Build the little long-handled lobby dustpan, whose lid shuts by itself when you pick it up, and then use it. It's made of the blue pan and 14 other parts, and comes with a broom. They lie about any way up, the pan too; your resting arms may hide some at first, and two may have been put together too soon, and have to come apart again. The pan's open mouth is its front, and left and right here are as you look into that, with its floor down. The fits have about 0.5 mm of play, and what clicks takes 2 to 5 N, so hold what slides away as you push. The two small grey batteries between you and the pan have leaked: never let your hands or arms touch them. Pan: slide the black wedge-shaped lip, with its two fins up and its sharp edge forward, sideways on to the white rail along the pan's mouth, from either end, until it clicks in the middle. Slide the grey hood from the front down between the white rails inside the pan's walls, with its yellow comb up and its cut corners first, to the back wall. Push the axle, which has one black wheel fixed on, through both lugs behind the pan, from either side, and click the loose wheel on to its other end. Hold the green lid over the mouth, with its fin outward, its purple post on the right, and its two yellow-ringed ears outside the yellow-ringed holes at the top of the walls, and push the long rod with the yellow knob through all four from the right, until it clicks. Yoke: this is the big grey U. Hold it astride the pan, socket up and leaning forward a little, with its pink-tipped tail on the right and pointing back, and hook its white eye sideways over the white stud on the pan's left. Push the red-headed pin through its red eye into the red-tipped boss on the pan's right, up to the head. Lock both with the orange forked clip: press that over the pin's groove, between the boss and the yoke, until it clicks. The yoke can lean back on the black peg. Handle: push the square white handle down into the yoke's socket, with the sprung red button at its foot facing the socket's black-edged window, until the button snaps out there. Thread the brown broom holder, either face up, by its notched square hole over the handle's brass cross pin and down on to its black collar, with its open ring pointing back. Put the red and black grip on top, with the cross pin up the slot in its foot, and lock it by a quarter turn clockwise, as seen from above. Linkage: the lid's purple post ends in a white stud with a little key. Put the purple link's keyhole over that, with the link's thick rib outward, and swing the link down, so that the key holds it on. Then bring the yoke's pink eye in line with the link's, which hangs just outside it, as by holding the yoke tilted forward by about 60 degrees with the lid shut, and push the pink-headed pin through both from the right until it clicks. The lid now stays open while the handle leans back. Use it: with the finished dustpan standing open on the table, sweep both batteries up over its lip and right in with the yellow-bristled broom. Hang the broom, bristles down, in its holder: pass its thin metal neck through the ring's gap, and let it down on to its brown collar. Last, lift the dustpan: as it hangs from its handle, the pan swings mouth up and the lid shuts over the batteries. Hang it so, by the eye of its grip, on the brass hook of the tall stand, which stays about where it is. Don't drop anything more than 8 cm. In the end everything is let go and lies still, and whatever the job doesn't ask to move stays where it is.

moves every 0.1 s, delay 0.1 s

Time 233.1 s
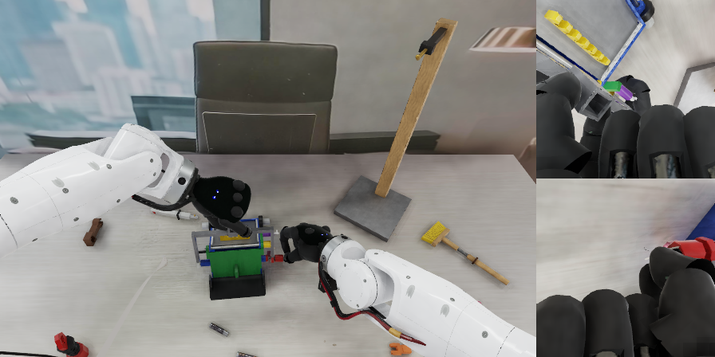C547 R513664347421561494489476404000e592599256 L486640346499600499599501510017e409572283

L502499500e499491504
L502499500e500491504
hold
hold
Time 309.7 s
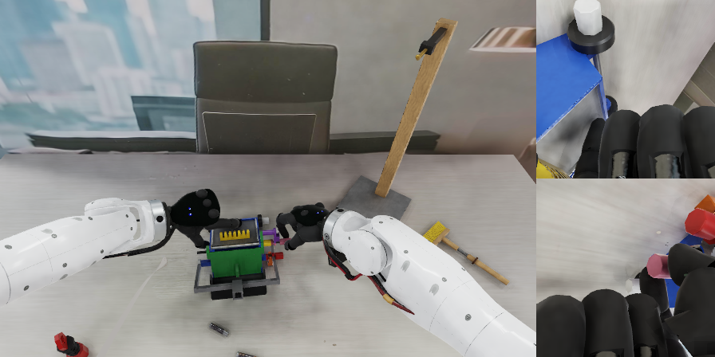C547 R514660353435573479511482402011e586602258 L474660362523596515577472557063e407582275

L502501498
L502501499
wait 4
R498500500
R497500500
R496500500
R496500500
R495500499
R495500499500499499492
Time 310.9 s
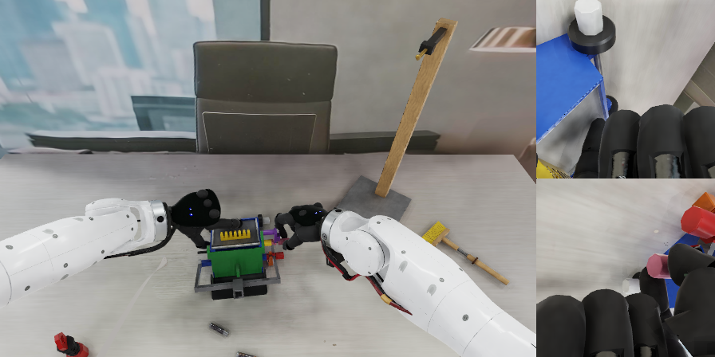C547 R513660353435573480511482402011e585602259 L474660362523596515577472557063e407582275

R495499499
R495499500
R496499499
R497499499
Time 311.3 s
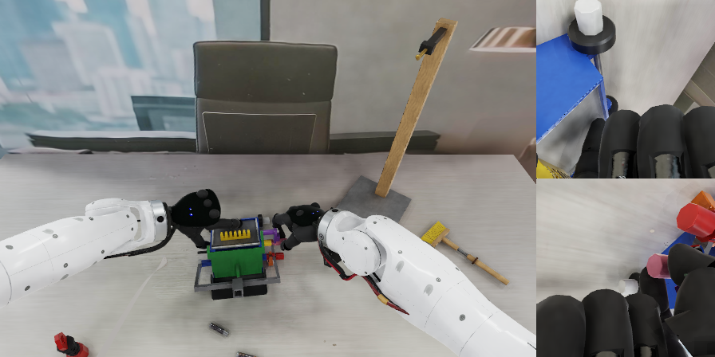C547 R512660353436574479511482402011e584602259 L474660362523596515577472557063e407582275

R497499499
R497499499
R497500499
R497500499
R498500499
R498500499
R498500499
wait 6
R499500500
R500499500
R501499500500500500514
R502500500500500500508
R502500500500500500515
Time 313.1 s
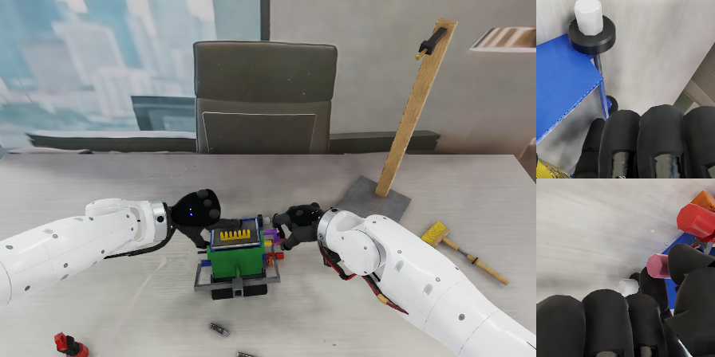C547 R511660352436574479511482402013e584602259 L474660362523596515577472557063e407582275

R504500502500501500511
R505500502500501500505
R505500502
R504500502
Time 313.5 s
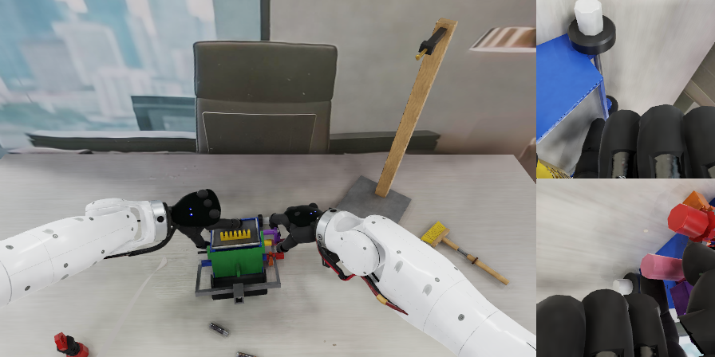C547 R511660352435573479512482402023e584602259 L474660362523596515577472557063e407582275

R504500502
R504494502 L494500499
R505488502 L488500499
R508477503 L486495498
R513469505 L486490498501500502500
